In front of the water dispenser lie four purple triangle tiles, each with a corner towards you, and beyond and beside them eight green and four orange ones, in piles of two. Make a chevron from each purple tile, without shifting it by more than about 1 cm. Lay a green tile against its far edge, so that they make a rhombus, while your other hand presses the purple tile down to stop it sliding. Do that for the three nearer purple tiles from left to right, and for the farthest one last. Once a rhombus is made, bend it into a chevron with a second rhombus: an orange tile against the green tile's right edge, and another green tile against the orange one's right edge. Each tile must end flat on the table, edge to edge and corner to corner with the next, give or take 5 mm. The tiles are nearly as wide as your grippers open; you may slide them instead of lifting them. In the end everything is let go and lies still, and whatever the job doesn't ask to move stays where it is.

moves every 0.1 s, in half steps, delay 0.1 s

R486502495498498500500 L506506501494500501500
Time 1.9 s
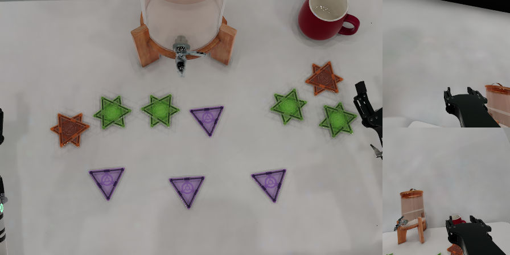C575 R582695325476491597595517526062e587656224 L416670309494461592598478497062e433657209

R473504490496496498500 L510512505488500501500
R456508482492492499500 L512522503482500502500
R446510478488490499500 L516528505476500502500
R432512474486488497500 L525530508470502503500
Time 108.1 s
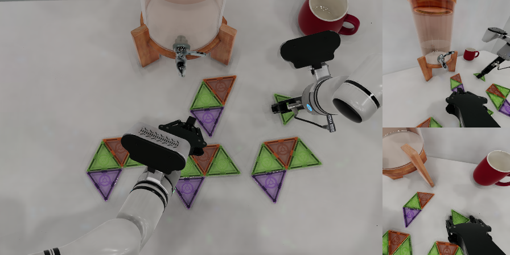C575 R553730325494597525596500527062e588622270 L501713312530561574593501462000e429645237

hold
hold
R498498500500500500491
R500500500500500500491
R500500500500500500494
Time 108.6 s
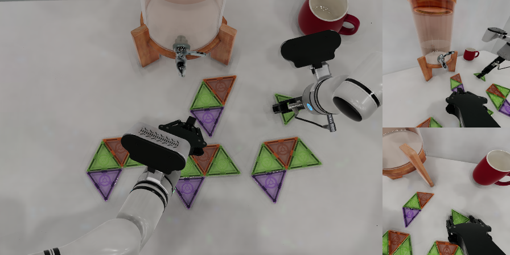C575 R553730325493597524596500527059e589622270 L501713312530561574593501462000e429645237

R502500500500500500495
R502484500500500500495
R500466500500500500505
R492466505500510502500
R483474507500518502500
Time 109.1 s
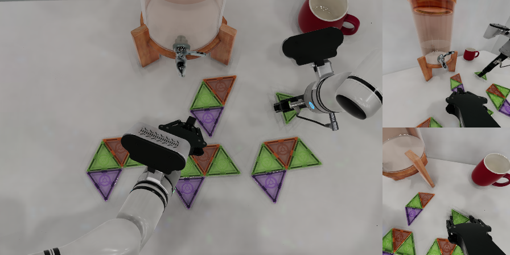C575 R552725325494597524597501523059e589620271 L501713312530561574593501462000e429645237

R464478507498528504500
R447476510499538506500
R435484511499542506500
R429492512496544504500
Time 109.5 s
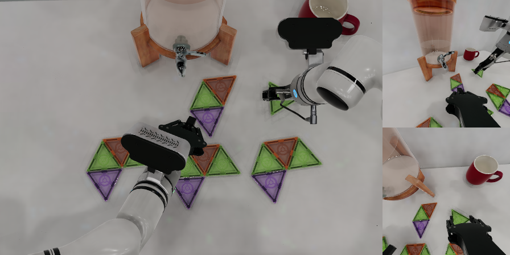C575 R544721327497597524600505495059e581619273 L501713312530561574593501462000e429645237

R431504510497544506500
R432512508497540506500
R450518504496532504500
R460518501498524504500
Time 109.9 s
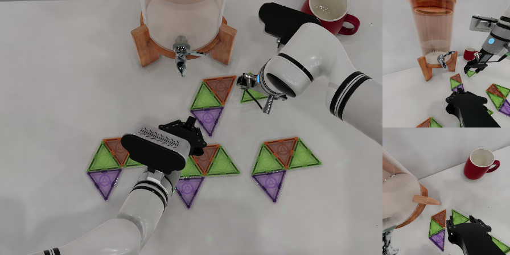C575 R532723330500597523594508465059e567621275 L501713312530561574593501462000e429645237

R480512498498512502500
R490504497
hold
hold
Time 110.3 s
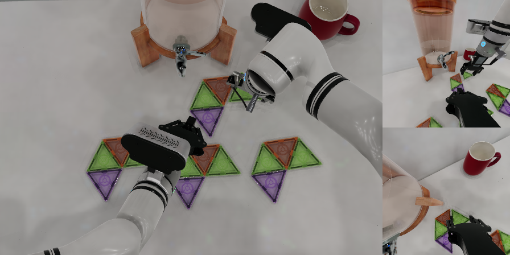C575 R530724330500598522591509460059e561622274 L501713312530561574593501462000e429645237

hold
R498510500504500498500
R498518500506500498500
R498520496506498498500
R502518496506498498500
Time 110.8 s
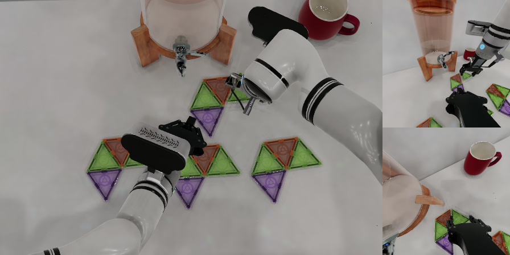C575 R529726330502597525591509460059e561623274 L501713312530561574593501462000e429645237

R500512498
R498512500
R498514502
R494510501
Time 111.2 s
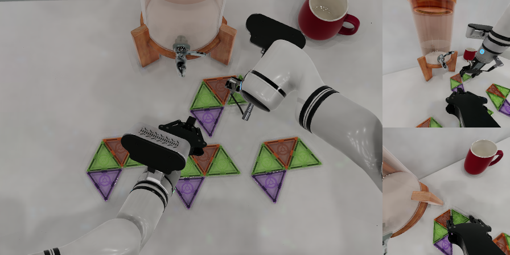C575 R529729330502596527592508461059e560624273 L501713312530561574593501462000e429645237

R490504501
R492500503
R496500500
hold
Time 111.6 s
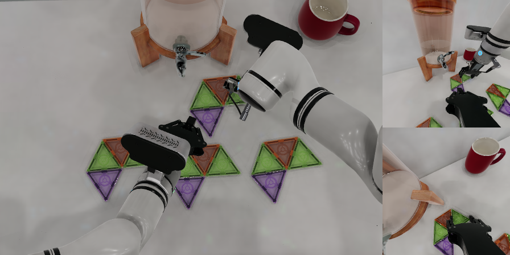C575 R528729330502596527592509461059e558625273 L501713312530561574593501462000e429645237

hold
hold
hold
R500500502500500500514 L494492499
L488486495498500502500
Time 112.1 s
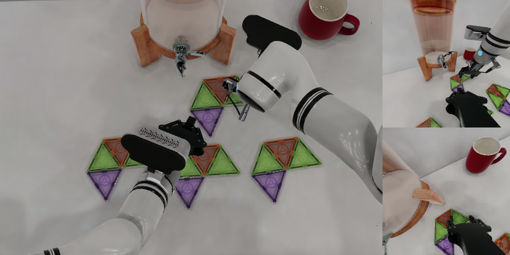C575 R528729330502596527592509461059e558625273 L501712312530561573592500462000e427644238

L475482492494500502500
R496500496 L469478491494500502500
R500496496498500502500 L455474490496498502500e461482491
R508492497494500502500 L450474484494498504500e455480486
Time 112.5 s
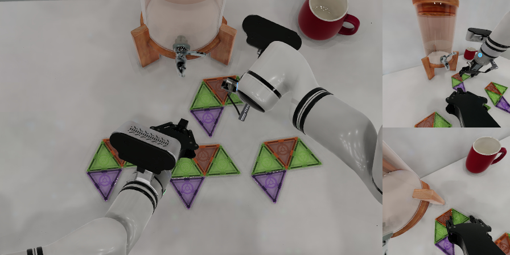C575 R527729330501596526592509462062e559625273 L496708309530564571592500461000e421640238

R512482499492500501500 L438478479492498505500
R508474501494500502500 L434478477492498503500
R508472499500494502500 L426482476490498505500
R520474494504488500500 L424484474490498505500
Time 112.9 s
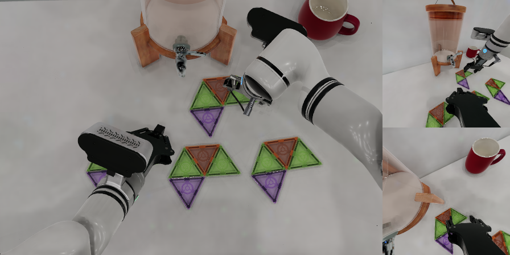C575 R528725329499597523593510463062e564622274 L484704304527569567592500462000e411633235

R539472485508476497500 L422486474490498505500
R548466480512470497500 L419490471490500505500
R562464473514464497500 L417492471490500505500e447444460
R568462468516460497500 L415494471491498507500e452444458
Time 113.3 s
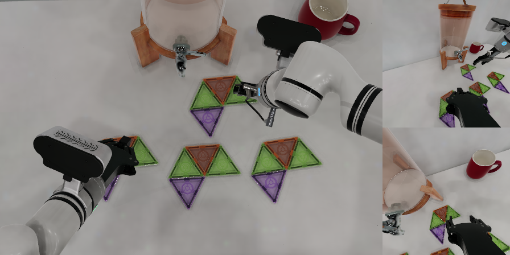C575 R535718324494595530598511485062e582617273 L469701298526574562592500461000e401621230

R579462463518458497500 L419498469490498505500
R583464459520456498500 L421500470490500505500
R589468456518454498500 L423504470490498505500
R589472454518454497500 L427504472492498505500
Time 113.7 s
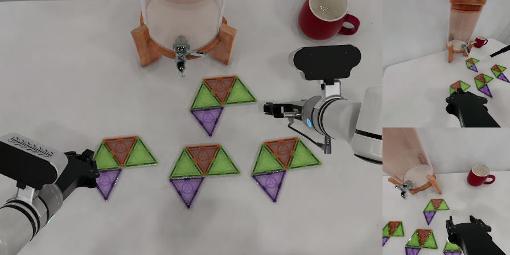C575 R549711316483591538597510521062e604609264 L453701292523579557593500462000e393610224

R585474459518458497500 L434508473492500505500
R581480457516460497500 L436510477492498505500
R575482464514466497500 L446508480494498502500
R567486466512472497500 L454510482494500502500
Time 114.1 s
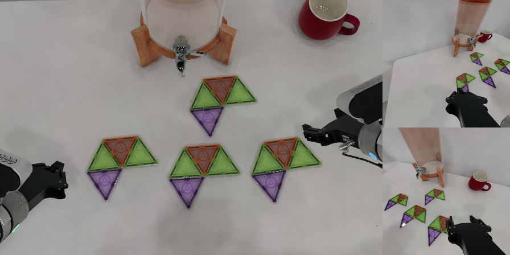C575 R563706308472586542586504551062e619599251 L442703287521582553593500462000e391601219

R550488476510478499500e524470456 L465510485
R541494481508484499500 L473506490496500502500
R525498490504494500500 L486504495
R514502495 L494500502e499504494
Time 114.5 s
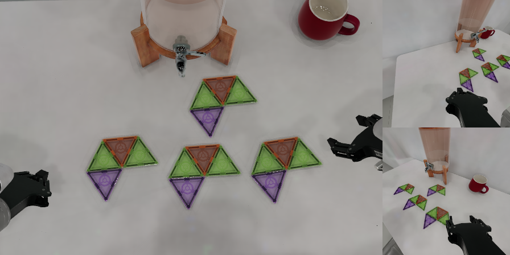C575 R571705304466584543579500562062e623594244 L436704284520584550593500463000e390598217

Le497508492
R504500500
hold
hold
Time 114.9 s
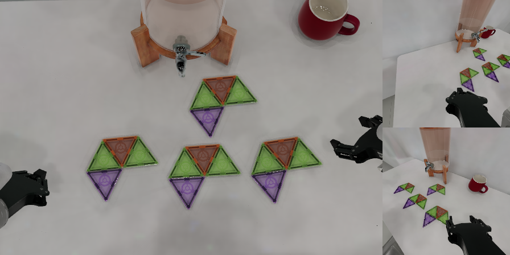C575 R571704304466584543579500562062e624594244 L436704285520584550593500462000e390598217

hold
hold
hold
hold
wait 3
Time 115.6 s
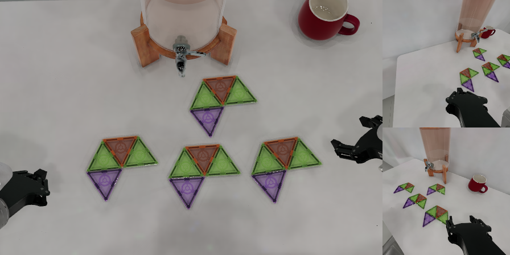C575 R571704304466584543579500562062e624594243 L436704285520584550593500462000e390599217

hold
hold
hold
hold
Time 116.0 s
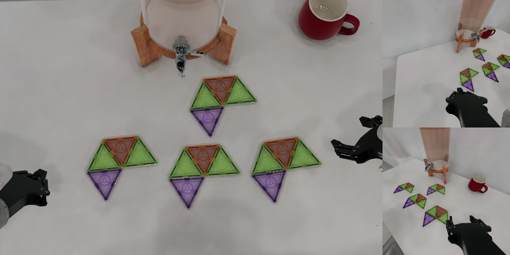C575 R571704304466584543579500562062e624594243 L436704285520584550593500462000e390599217

hold
hold
hold
hold
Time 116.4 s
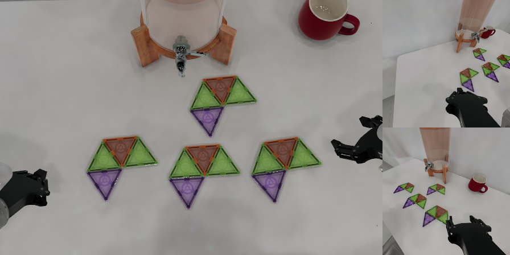C575 R571704304466584543579500562062e624594243 L436704285520584550593500462000e390599217

done
